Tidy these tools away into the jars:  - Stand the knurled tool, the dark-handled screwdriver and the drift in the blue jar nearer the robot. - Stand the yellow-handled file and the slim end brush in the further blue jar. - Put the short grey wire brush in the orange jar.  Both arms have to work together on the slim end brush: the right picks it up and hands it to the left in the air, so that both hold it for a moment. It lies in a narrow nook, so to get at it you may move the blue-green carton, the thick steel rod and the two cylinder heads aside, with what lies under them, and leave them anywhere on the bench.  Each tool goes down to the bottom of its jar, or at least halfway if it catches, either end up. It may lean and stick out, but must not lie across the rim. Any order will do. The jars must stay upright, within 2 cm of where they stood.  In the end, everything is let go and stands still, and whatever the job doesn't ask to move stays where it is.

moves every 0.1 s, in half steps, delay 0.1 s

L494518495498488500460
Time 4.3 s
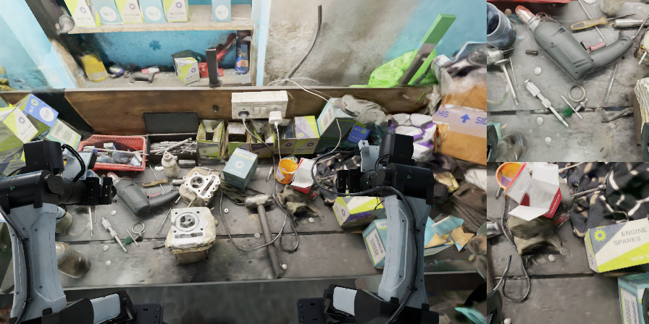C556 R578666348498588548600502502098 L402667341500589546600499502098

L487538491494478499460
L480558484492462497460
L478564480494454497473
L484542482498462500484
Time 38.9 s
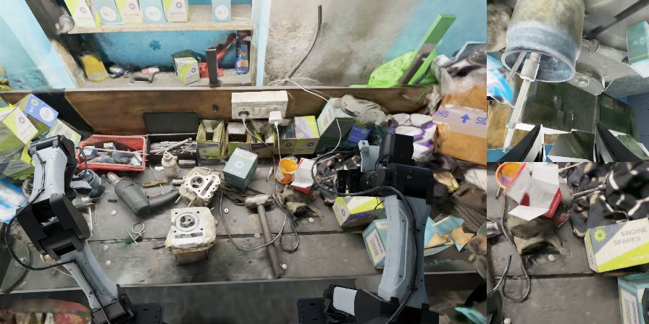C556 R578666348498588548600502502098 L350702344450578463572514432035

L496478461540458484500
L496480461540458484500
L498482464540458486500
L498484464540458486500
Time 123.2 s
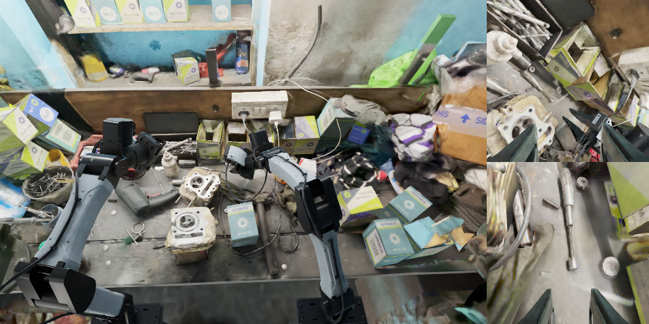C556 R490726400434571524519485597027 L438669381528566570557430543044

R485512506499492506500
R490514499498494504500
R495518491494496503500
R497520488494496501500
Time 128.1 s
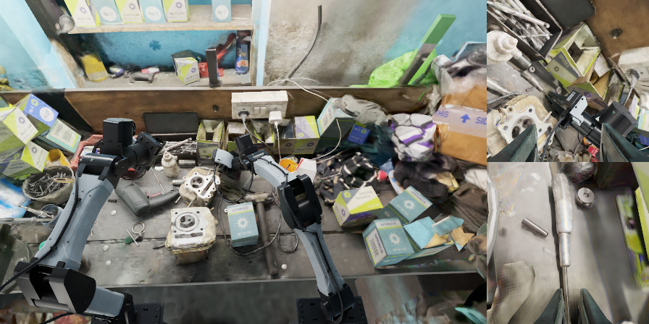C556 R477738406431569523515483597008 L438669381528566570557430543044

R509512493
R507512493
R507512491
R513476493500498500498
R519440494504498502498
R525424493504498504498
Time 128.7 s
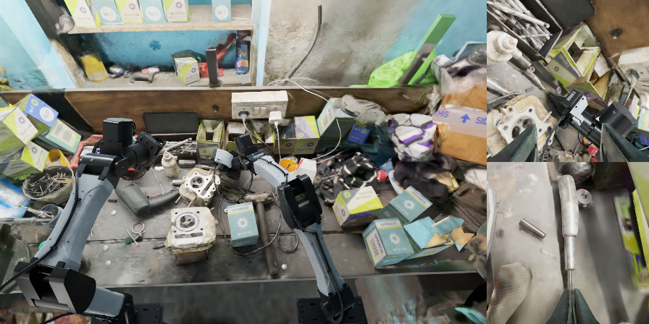C556 R477738406432569523515482597003 L438669381528566570557430543044

R525408495507496507498
R525380495509494513499
R527352493510494519499
R518354502516494522499
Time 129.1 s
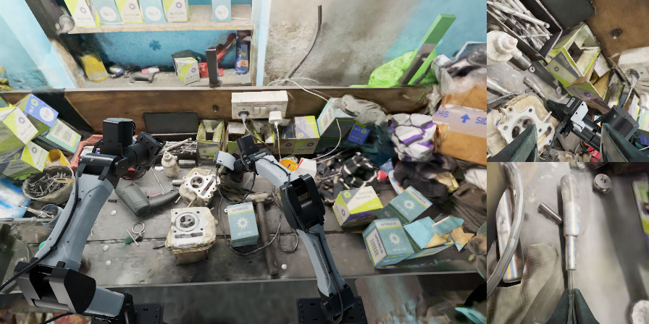C556 R481738401434573518514488598003 L438669381528566570557430543044

R504322498517494532499
R496344498515494528499
R491326487513494534499
R495350491511496529499
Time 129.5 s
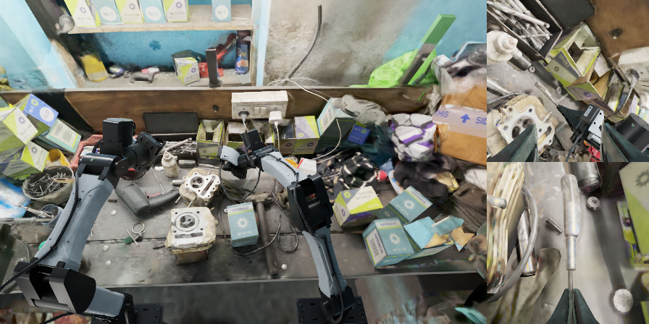C556 R483727400430569519514488598003 L438669381528566570557430543044

R482342482514498536499
R467334474519498544499
R472354475514498538499
R461360468516496538499
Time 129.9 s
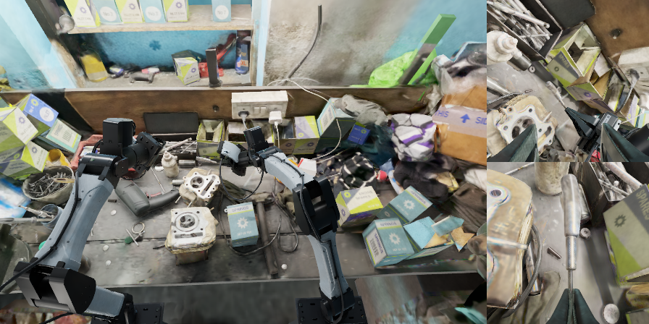C556 R481716399422559523517485597003 L438669381528566570557430543044

R446368462522496543499
R435380453523496547499
R435392449519496544499
R456404459513496534499
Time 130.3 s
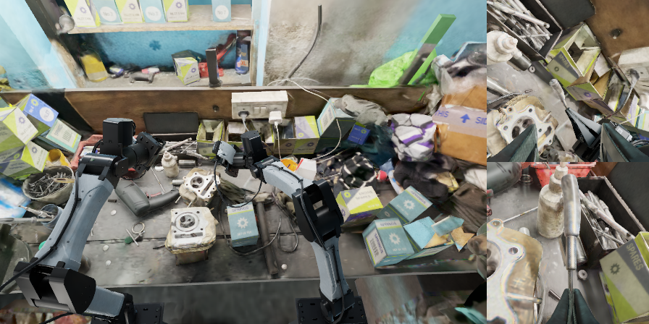C556 R472708395414541530522477595003 L438669381528566570557430543044

R467410468511496529499
R472406477519498530499
R472406479521498530499
R478418480516498524499
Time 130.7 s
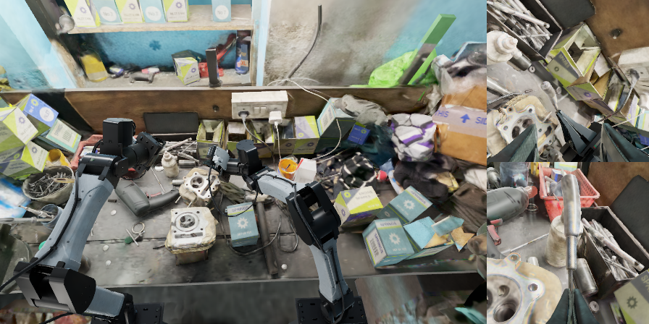C556 R465706391409528531524475594003 L438669381528566570557430543044

R480408482520496524499
R482398484527496527499
R487408489524498523499
R493430489513498513499
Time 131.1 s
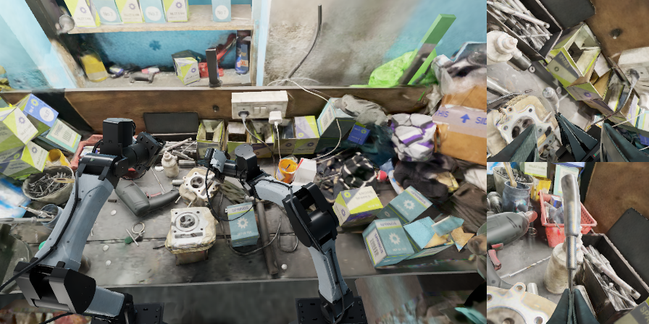C556 R462700389406515531525469592003 L438669381528566570557430543044

R499442494509498509499
R502440496509498509499
R502440496509498509499
R502440496509498509499
R502442496509500509499
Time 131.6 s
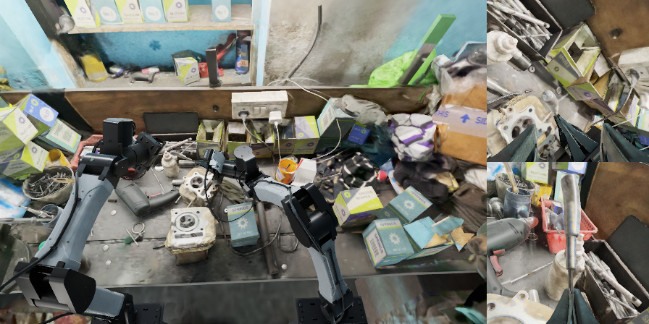C556 R461699388406513531525468591003 L438669381528566570557430543044

R502444498509500507499
R502452498507500507499
R502468500506500505499
R500488502
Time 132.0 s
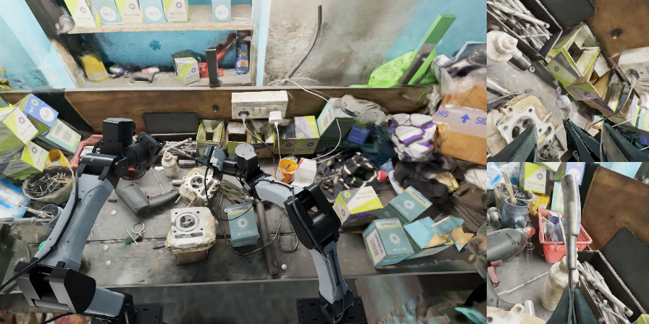C556 R461693388405509531526466590003 L438669381528566570557430543044

hold
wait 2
L515516510498502498500
L528534521
L524536519
